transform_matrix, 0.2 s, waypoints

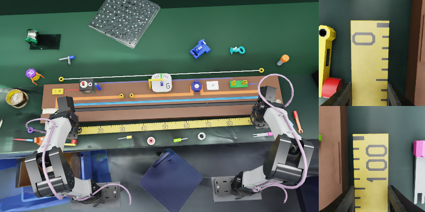R 283 -453 44, 0 -34 -94, -100 -1 0, 34. L 275 427 44, -2 35 -94, 100 1 -2, 34. Camera 81 24 1084, 27 -1 -96, -5 -100 0
right matrix: 0.008 -1.000 -0.001 0.283 -0.940 -0.008 -0.341 -0.453 0.341 0.004 -0.940 0.044; gripper: 0.034
left matrix: -0.003 1.000 -0.023 0.275 0.939 0.010 0.345 0.427 0.345 -0.021 -0.938 0.044; gripper: 0.034

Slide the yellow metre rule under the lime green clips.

right matrix: 0.000 -1.000 0.007 0.283 -0.936 -0.002 -0.351 -0.453 0.351 -0.007 -0.936 0.057; gripper: 0.000
left matrix: -0.007 1.000 0.004 0.279 0.939 0.005 0.345 0.427 0.345 0.007 -0.939 0.055; gripper: 0.000
